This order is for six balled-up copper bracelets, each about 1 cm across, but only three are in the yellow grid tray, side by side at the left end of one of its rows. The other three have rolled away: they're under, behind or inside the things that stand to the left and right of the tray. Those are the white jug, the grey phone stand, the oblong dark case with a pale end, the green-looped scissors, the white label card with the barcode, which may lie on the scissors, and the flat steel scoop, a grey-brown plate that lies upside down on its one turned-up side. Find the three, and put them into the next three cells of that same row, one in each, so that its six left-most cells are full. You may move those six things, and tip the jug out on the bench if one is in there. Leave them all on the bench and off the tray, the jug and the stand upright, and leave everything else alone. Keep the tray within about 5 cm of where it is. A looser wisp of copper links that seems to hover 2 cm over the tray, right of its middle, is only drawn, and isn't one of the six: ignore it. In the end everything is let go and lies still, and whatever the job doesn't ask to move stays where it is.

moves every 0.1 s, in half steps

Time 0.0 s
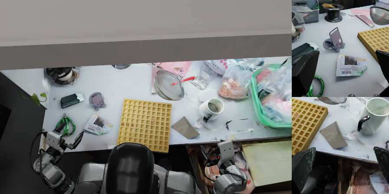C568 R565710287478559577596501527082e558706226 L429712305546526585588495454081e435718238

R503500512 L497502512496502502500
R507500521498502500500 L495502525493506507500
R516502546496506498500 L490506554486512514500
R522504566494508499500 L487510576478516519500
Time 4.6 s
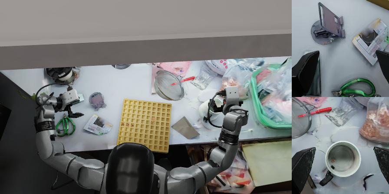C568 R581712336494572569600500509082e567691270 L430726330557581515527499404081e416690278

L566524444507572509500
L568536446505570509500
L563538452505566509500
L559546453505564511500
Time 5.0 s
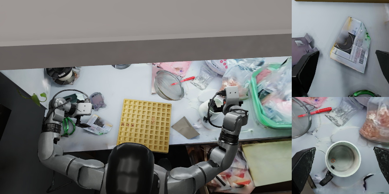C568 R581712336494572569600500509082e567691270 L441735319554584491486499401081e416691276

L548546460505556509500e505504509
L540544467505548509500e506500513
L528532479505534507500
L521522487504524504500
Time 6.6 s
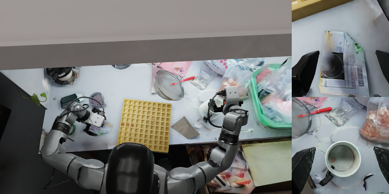C568 R581712336494572569600500509082e567691270 L449744311544586476456498410081e418694278

L501496506
L500496504
L500496504
L500498504
L500498504
L500498504
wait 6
L500504500
L500508500
L502518502
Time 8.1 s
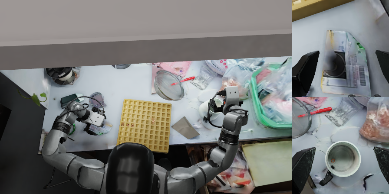C568 R581712336494572569600500509082e567691270 L449744312545586477457499410081e418694278

L502526502
L500528500e505500509
L498526500e503494510
L498522496
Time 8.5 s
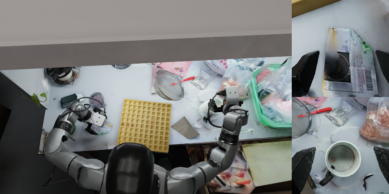C568 R581712336494572569600500509082e567691270 L449748313544587478457499410081e419694280

L499522492
L501518494
L500516496
L497514494
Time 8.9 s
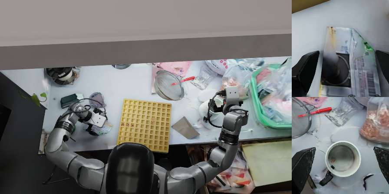C568 R581712336494572569600500509082e567691270 L449751313545587478457499410081e420695280

L499512494
L499508494
L499506494e500494504
L497506494
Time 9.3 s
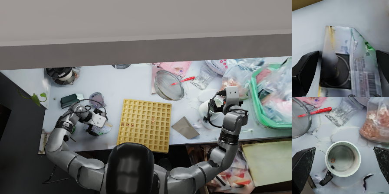C568 R581712336494572569600500509082e567691270 L449752313544587478457499410081e420695281

L500502496
L500502496
L499502494
L499502494
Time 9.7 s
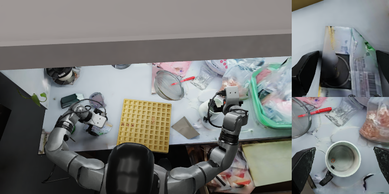C568 R581712336494572569600500509082e567691270 L449752313545587478457499410081e420695281

L500502496
L498502496
L498502496
L498502496
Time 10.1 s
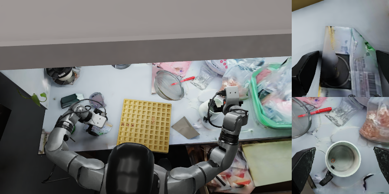C568 R581712336494572569600500509082e567691270 L449752313545587478457499410081e420695281

L498502496
L500502496
L500502496498500500484
L500502496498500500484
L500502496498500500491
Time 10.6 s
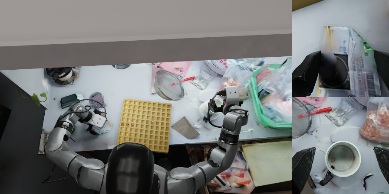C568 R581712336494572569600500509082e567691270 L449752313545587478457499410073e420695281

L500502496498500500493
L500498496498500500493
L498492496498500500493
L492484487
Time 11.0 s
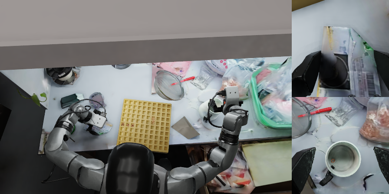C568 R581712336494572569600500509082e567691270 L449751312545587477457499410073e419694280

L489478479498500496490
L484482464497500490490
L481486456496502486490
L481496456499502488490
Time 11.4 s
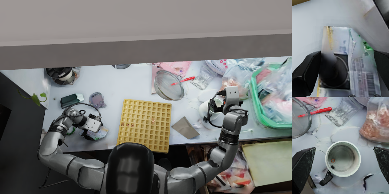C568 R581712336494572569600500509082e567691270 L445749305548584474457496410073e416692276

L486502465501502488490
L491508479501502492490
L493510489
L493510495
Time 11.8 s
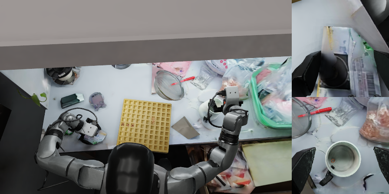C568 R581712336494572569600500509082e567691270 L443750301551582474457498410073e415691274

L495510495
L496508496
L498504496
L498504496e498492502
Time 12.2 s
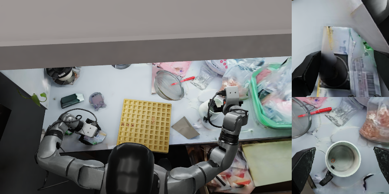C568 R581712336494572569600500509082e567691270 L443751301551582474457499410073e415692274

L498502496
L498502496
L497502494
hold
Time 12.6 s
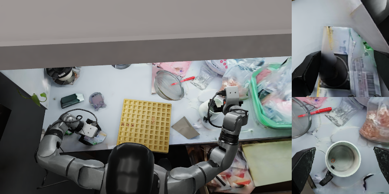C568 R581712336494572569600500509082e567691270 L443752301551582474456499410073e415691274

hold
hold
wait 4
L498500496
L497500492
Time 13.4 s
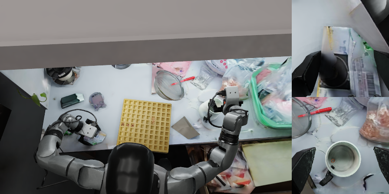C568 R581712336494572569600500509082e567691270 L442751301551582474457499410073e415691274

L495500491
L495500489
L495500489
L495500489
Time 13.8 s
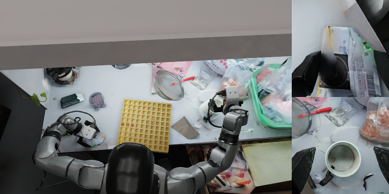C568 R581712336494572569600500509082e567691270 L441751299551582474457499410073e414690273

L497500494500500500514
L500500498500500500509
L500492500
L500484502500498500496
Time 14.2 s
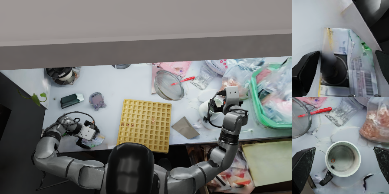C568 R581712336494572569600500509082e567691270 L441751298551582474457498410080e414689272

L499476510500490500478
L502472518500484498480
L500472532502470498473
L499474542502460498481
